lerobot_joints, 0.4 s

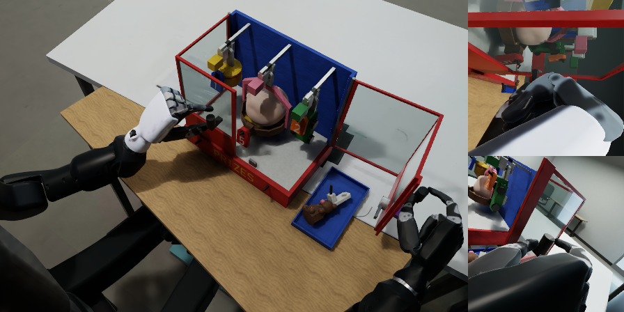R joints -38 -29 -8 43 2 -20 8, 619 -369 194, 61 79 1, 68 -53 50, 23, tips -22 106 164, -24 150 180, -27 98 112, -47 103 114, -63 103 107. L joints -23 12 -23 6 76 -2 44, 483 34 191, 56 -81 -15, 9 -12 99, 45, tips 48 104 159, 50 171 163, 42 111 102, 62 113 95, 78 117 89. Camera 156 -340 821, 40 37 -84, 68 -74 0
{"right_j1.pos": -38.3, "right_j2.pos": -29.4, "right_j3.pos": -8.0, "right_j4.pos": 42.5, "right_j5.pos": 2.1, "right_j6.pos": -20.3, "right_j7.pos": 8.1, "right_grip.pos": 33, "right_thumb_x.pos": -22.1, "right_thumb_y.pos": 106.1, "right_thumb_z.pos": 163.7, "right_index_x.pos": -23.7, "right_index_y.pos": 150.1, "right_index_z.pos": 180.4, "right_middle_x.pos": -27.0, "right_middle_y.pos": 97.7, "right_middle_z.pos": 112.0, "right_ring_x.pos": -46.5, "right_ring_y.pos": 102.7, "right_ring_z.pos": 113.6, "right_little_x.pos": -63.5, "right_little_y.pos": 102.8, "right_little_z.pos": 107.3, "left_j1.pos": -23.5, "left_j2.pos": 11.9, "left_j3.pos": -22.7, "left_j4.pos": 6.3, "left_j5.pos": 75.8, "left_j6.pos": -2.2, "left_j7.pos": 43.7, "left_grip.pos": 62, "left_thumb_x.pos": 48.2, "left_thumb_y.pos": 103.7, "left_thumb_z.pos": 158.7, "left_index_x.pos": 49.5, "left_index_y.pos": 171.2, "left_index_z.pos": 163.0, "left_middle_x.pos": 41.9, "left_middle_y.pos": 110.8, "left_middle_z.pos": 102.4, "left_ring_x.pos": 61.7, "left_ring_y.pos": 113.0, "left_ring_z.pos": 95.2, "left_little_x.pos": 77.5, "left_little_y.pos": 117.3, "left_little_z.pos": 89.1}

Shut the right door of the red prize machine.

{"right_j1.pos": -35.0, "right_j2.pos": -29.1, "right_j3.pos": -8.4, "right_j4.pos": 35.8, "right_j5.pos": 2.3, "right_j6.pos": -17.1, "right_j7.pos": 8.0, "right_grip.pos": 10, "right_thumb_x.pos": -22.2, "right_thumb_y.pos": 105.5, "right_thumb_z.pos": 163.9, "right_index_x.pos": -23.7, "right_index_y.pos": 150.0, "right_index_z.pos": 180.3, "right_middle_x.pos": -27.0, "right_middle_y.pos": 97.7, "right_middle_z.pos": 112.0, "right_ring_x.pos": -46.5, "right_ring_y.pos": 102.7, "right_ring_z.pos": 113.6, "right_little_x.pos": -63.4, "right_little_y.pos": 102.8, "right_little_z.pos": 107.1, "left_j1.pos": -21.4, "left_j2.pos": 14.2, "left_j3.pos": -22.3, "left_j4.pos": 2.9, "left_j5.pos": 75.0, "left_j6.pos": -3.3, "left_j7.pos": 41.8, "left_grip.pos": 72, "left_thumb_x.pos": 48.2, "left_thumb_y.pos": 104.2, "left_thumb_z.pos": 158.6, "left_index_x.pos": 49.5, "left_index_y.pos": 170.8, "left_index_z.pos": 163.0, "left_middle_x.pos": 41.9, "left_middle_y.pos": 110.8, "left_middle_z.pos": 102.4, "left_ring_x.pos": 61.7, "left_ring_y.pos": 113.0, "left_ring_z.pos": 95.2, "left_little_x.pos": 77.5, "left_little_y.pos": 117.3, "left_little_z.pos": 89.1}
